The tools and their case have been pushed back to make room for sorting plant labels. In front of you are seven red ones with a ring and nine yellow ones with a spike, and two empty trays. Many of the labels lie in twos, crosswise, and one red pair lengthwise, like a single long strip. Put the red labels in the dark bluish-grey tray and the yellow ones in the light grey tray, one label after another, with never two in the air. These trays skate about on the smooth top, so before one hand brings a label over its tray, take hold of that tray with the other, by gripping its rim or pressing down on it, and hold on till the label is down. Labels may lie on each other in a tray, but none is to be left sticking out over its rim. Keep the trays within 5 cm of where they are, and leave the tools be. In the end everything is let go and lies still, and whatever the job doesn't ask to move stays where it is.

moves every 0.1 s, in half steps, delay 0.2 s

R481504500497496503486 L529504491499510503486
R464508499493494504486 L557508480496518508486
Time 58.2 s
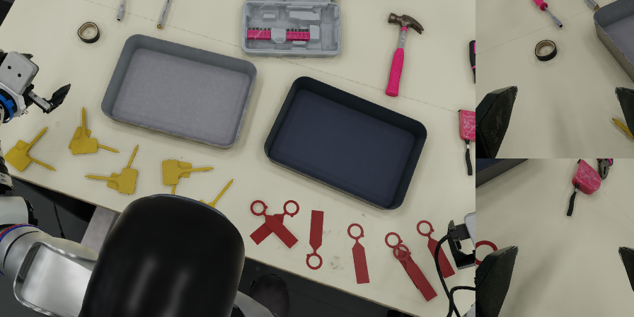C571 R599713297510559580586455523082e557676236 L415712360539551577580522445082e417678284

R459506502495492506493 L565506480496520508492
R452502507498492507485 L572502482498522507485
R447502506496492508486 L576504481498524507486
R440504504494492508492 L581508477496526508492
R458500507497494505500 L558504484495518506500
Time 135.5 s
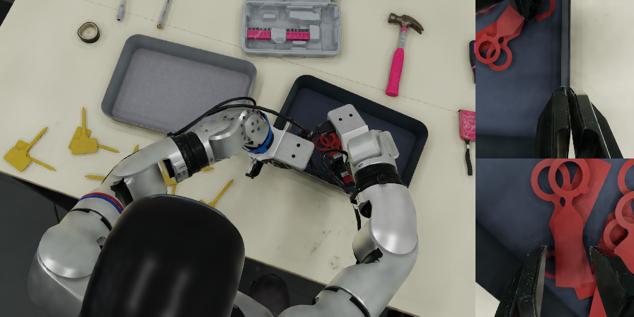C571 R547731323489597521591501541035e546666278 L524728321553584487459511409002e464678300

L500500500500500500527
L506496505503500497518
L511488509505500494500
L509490508505502496500
L506492506
L504494505
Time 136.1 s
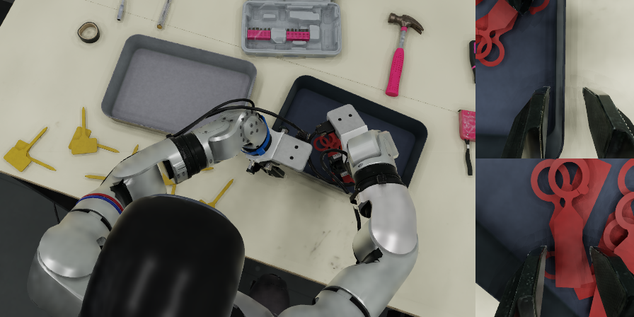C571 R547731323489597521591501541035e546666278 L523730320552584485460509409027e464679300

R484476503503494501500 L499476498499500498500
R468454504506486505500 L498456494497502499500
R439446506512474511500 L487444485495506497500
R417452509515464516500 L478448482493506498500
R435470507512474513500 L485464484494504495500
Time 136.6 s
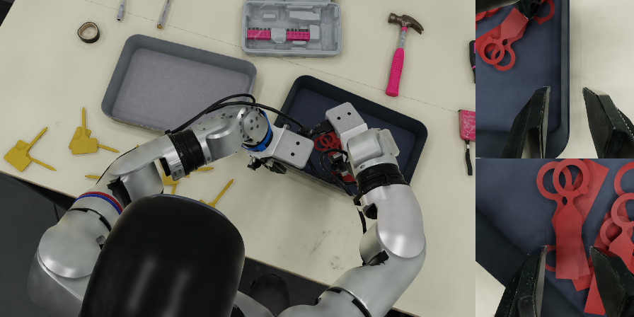C571 R545727323489597522589500546035e548665277 L523724320553584486458511410027e462678301

R433478508512474511500 L474476477492506496515
R423480509515470514500 L456480474491506497515
R439484506510476514500 L462484480492506496508
R433486506512474513500 L460488473492508494500
R425486507513470515500 L445494471490508495500
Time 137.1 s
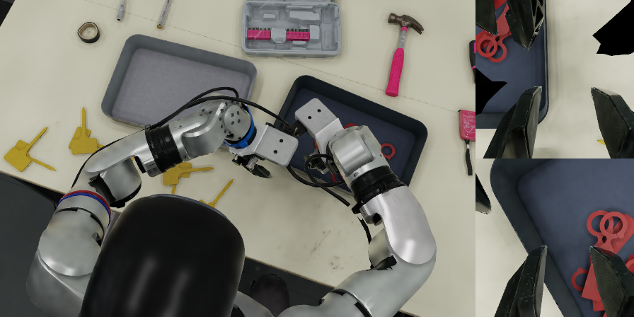C571 R532721324477594526576501565035e550663275 L516718317553582481455508411041e453679303

R437490507512476511500 L456494478492506496500
R437492505512474511500 L458494473494510494500
R428492505514470512500 L445500471492510494500
R439494504512474511500 L453502477492508496500
R465496502506486506500 L483494486496506495500
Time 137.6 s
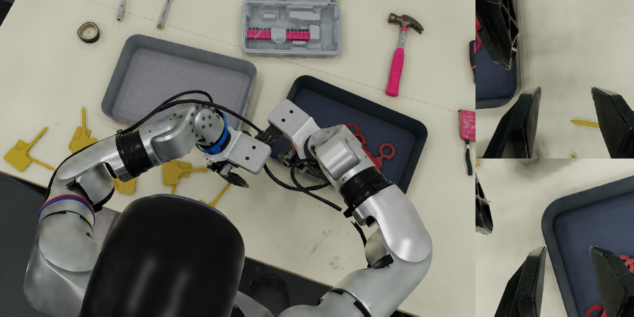C571 R519719325465589528563500578035e550664276 L505717312554580474450505413042e444680301

R488496502 L500496494
R492496500
R490496501
R492496502 L496500499
R494496502
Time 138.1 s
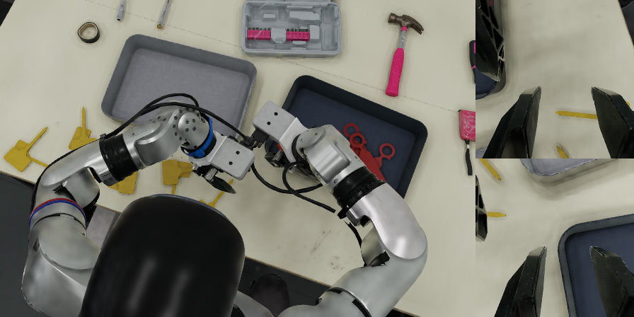C571 R514719326461587528556499583035e548665277 L501717310554579470447505415042e439681299

R494496502
R496498501
hold
hold
hold
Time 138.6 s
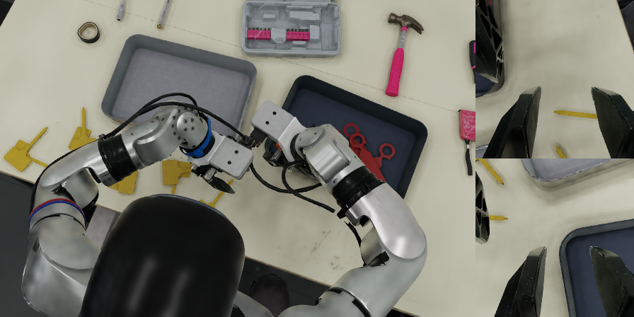C571 R513719326459587528556499583035e548665277 L501717310555578470448504415042e438681299

L482514491499502503500
L464528484499504503500
R471498503504488505500 L446534475499508504500
R444496503509476510500 L439530473501512504500
R449498503511476507500 L458518479501510502500
R458500505510478505500 L461516481501510502500
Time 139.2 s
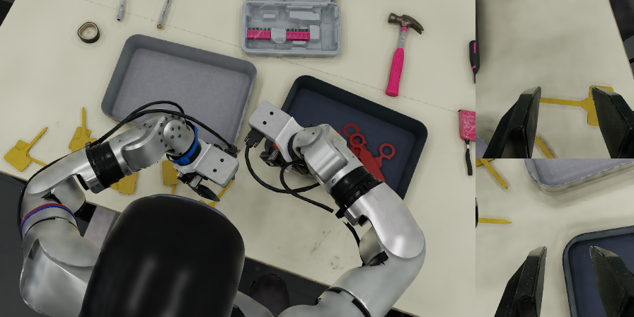C571 R510718326456585528553499585035e548665277 L493722307552579467446500416042e433681296

R455500503510478505500 L461518481501508502500e469486489
R453500504510478505500 L456520480501508502500e467484487
R472500504507484502500 L473514481498508501500
R476500505507486502500 L491508486
R479500507507488502500 L498504494
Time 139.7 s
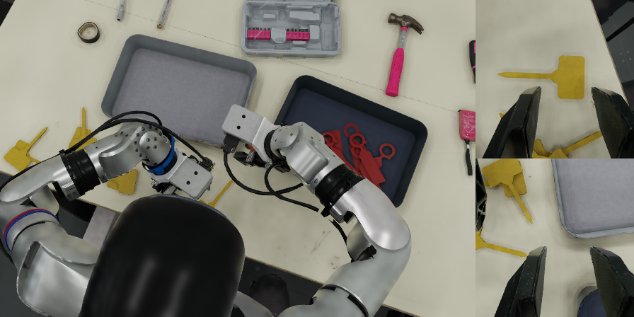C571 R499718326447581526538496592035e544667279 L483726304548581466442500419042e426680292

R476500505507488502500 L497504497
R482500503504490501500 L497504497
R487498504504490501500 L497504497
R487498504504492501500 L497504499
R487500504504492501500 L499502498
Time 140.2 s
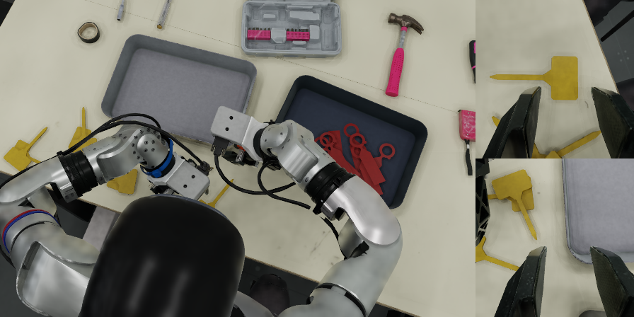C571 R493718327442578524529493595035e542668281 L482727302547580464440500420042e425679292

R486500502504492501500
R490500503504494499500
R497500503
hold
hold
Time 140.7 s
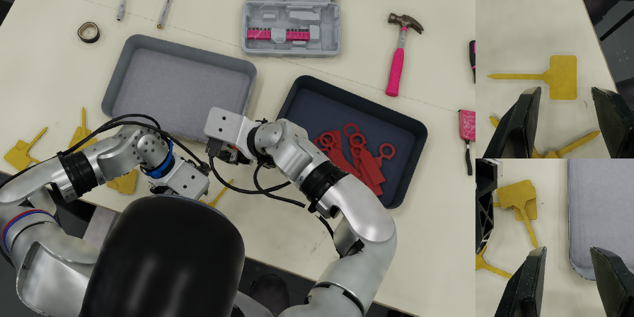C571 R490718327439576523525491596035e540669281 L482727302547580463440499420042e425679292

hold
hold
hold
hold
hold
L499528503
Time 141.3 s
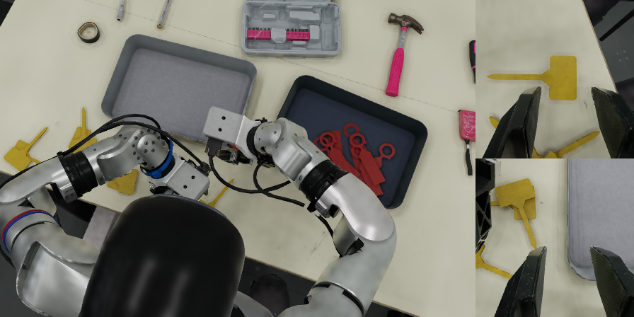C571 R490718328440576523524490597035e540669282 L482727302547580463440499420042e425680292

L499556504500504500500
L497556505
L495540504
L497518505503502501460
L499508503503502501460
L496506499501500502472
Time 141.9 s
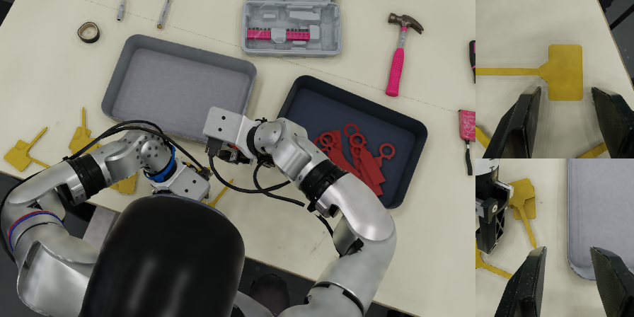C571 R490718328440577523524490597035e540668282 L482735302547580462439499421035e427682291

L497506499501500502473
L497506499501500502473
L495490497
L495474497
R489508504 L497460499
R478518509 L505450503
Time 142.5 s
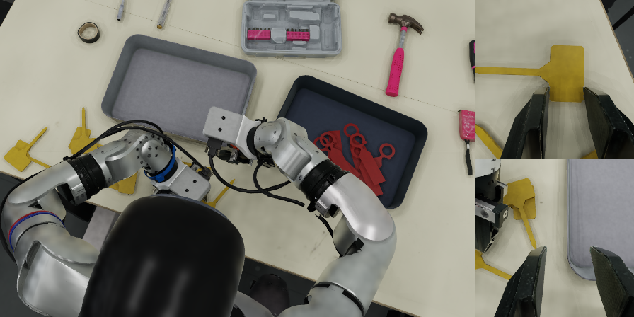C571 R490718328440577523524490597035e540669282 L482734302547580463439499421027e427682291

R474522512 L486456509
R481520512 L469464514
R486516510 L463474516
R492512509 L476480510
R496516508 L490484507
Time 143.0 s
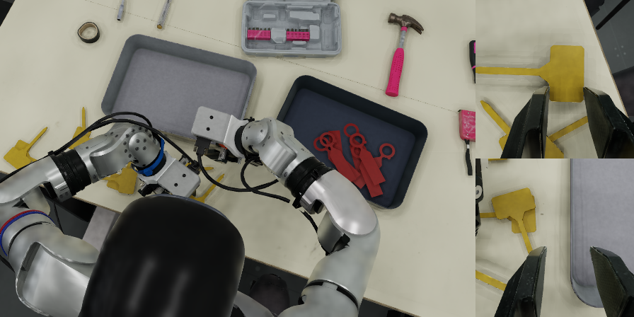C571 R485721329439576522523491597035e535670283 L478728303545581463439498421027e423678291

R500520506 L499490504
R499524504 L502492506
R503524501 L501492504e499488509
R502524499 L501494504e499486509
R502522499 L503494503
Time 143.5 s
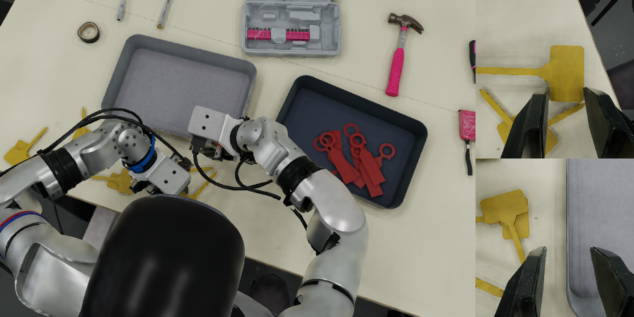C571 R483724331440576523524490597035e531672284 L474726303546581463439499421027e421676291

R499522498 L504496501
R502518499 L501496504
R501514497497498499465 L501498504
R501510496497498499465
R501508496499498498480
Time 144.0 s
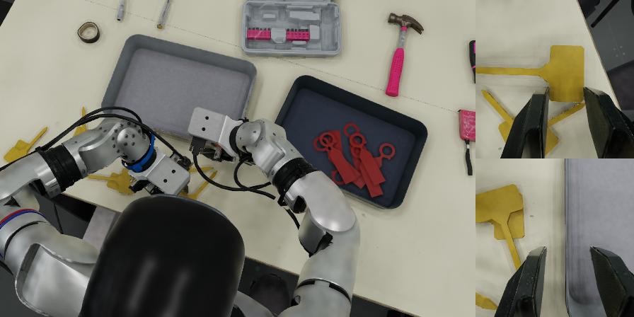C571 R483727332440576523524489596028e529673284 L475726304547580463439499421027e420675292

R501504496
R501506496
R500506494
R500506494
R500504494
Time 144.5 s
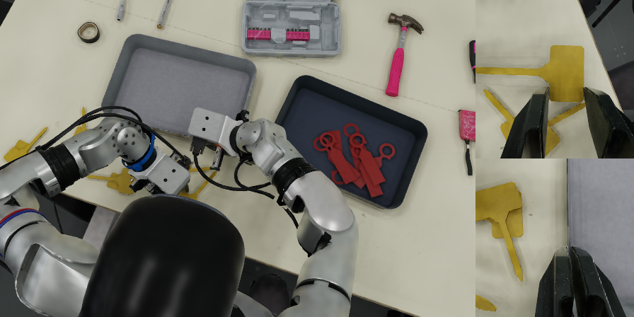C571 R483728332440576524524489597003e529673284 L475726304547580463439499421027e420675292

R500504494
R501504496
R501504496
R501504497
R501504497
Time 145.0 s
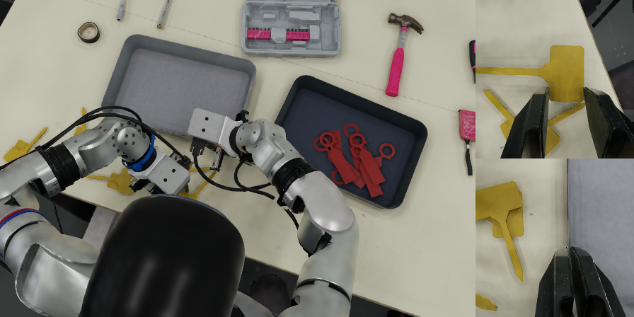C571 R483728332440576524523488597003e529673284 L475726304547580463439499421027e420674292

R501502497
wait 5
R500500500 L490476516500484500490
R501498502 L482450529500470500490
L479440548500458500490
L484444557499456498490
L492466542497470499490
L495474552499470498490
L494478569499464498490
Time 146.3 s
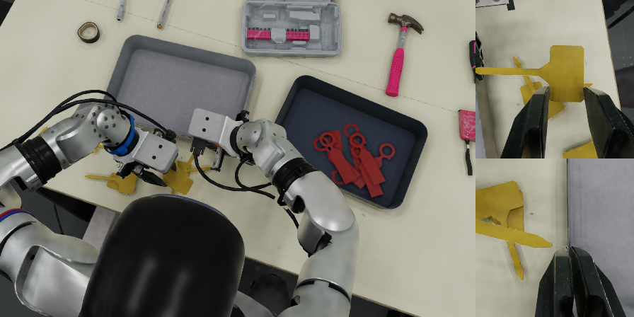C571 R483728332440576523523489597003e529673284 L470717312553581474458499409027e416669291

L494484556499470498490
L497490559499468498490
L501494571500464500490
L501496558500470500490
L500504561500468500490
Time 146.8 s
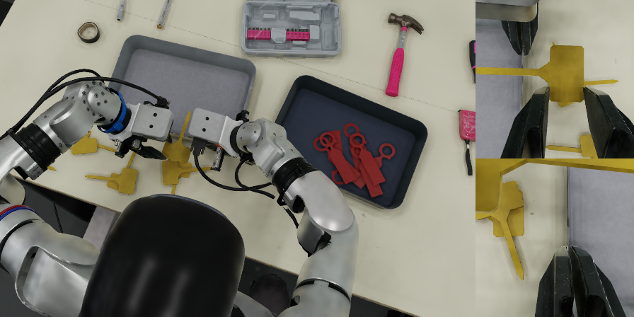C571 R483728332440576523523489597003e529673284 L470713324558581487479499402027e418668293

L504510568500464500490
L505508557500472500490
L503522556501468502490
L509534562501464504490
L509526550501472502490
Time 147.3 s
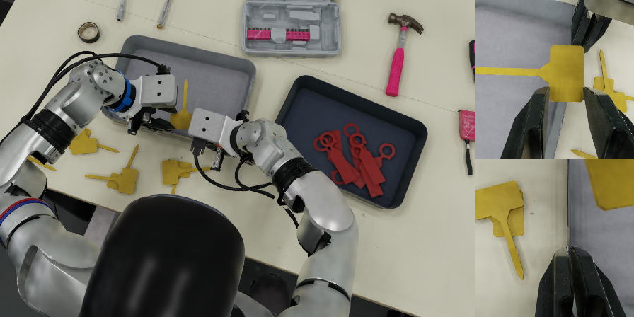C571 R483728332440577523523489597003e529673284 L472714337561580500502498400027e424670298

L504536541499470504490
L508544533501470504490
L514542531501472502490
L506536527503478503490
L506530519503484501490
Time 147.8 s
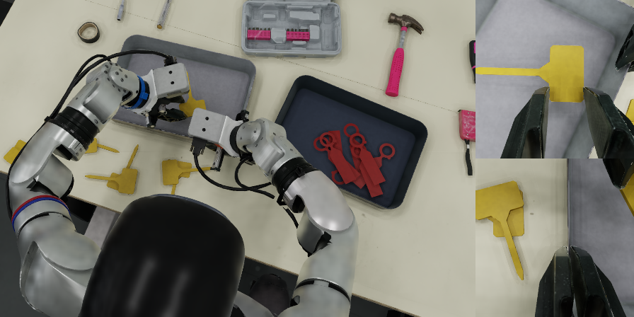C571 R483728332440577523523489597003e529673284 L475723346559580512524497403027e431675300

L507526515503490501490
L505520511503494501490
L505518509503496501490
L507512508503496501490
L509512508
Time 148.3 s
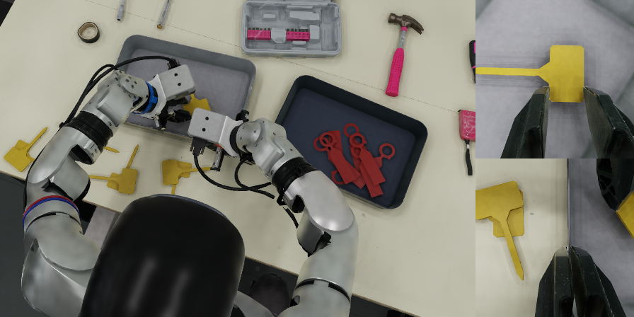C571 R483728332440577523523489597003e529673284 L476730348556581518535497406027e436678301

L509512508503496501490
L509512508
L506506506503500501514
L504500505503500501514
L505498503503502501511
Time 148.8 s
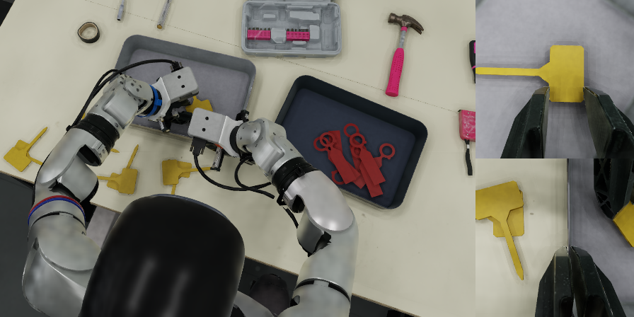C571 R483728332440577523523489597003e529673284 L477733349555581520538497408028e438679301

L507498502
L504498501
L504498501
L504496501
L504498501
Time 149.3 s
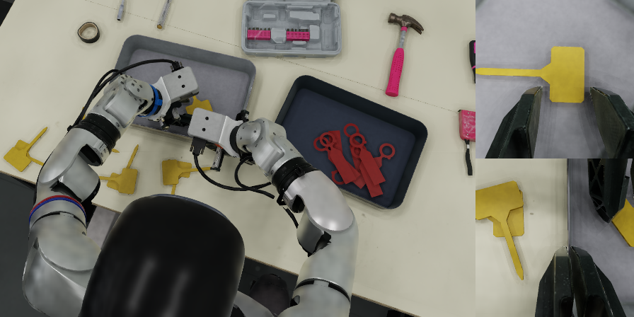C571 R483728332440577523523489597003e529673284 L477733350555581521538498408040e439679301

hold
hold
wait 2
L491476492501502497500
L483452484501506496500
L480434469503510489500
